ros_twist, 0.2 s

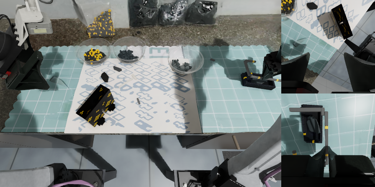R 360 -481 108, -9 -44 -89, -99 13 4, 6. L 271 262 252, 26 -42 -87, -84 -54 1, 86. Camera 54 -7 550, 46 1 -89, 1 -100 -1

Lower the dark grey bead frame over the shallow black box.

right_twist: {linear: {x: -0.006, y: 0.005, z: -0.028}, angular: {x: 0.01, y: 0.02, z: 0.01}}
right_gripper: {position: 0.000}
left_twist: {linear: {x: 0.000, y: 0.000, z: 0.000}, angular: {x: 0.00, y: 0.00, z: 0.00}}
left_gripper: {position: 0.087}
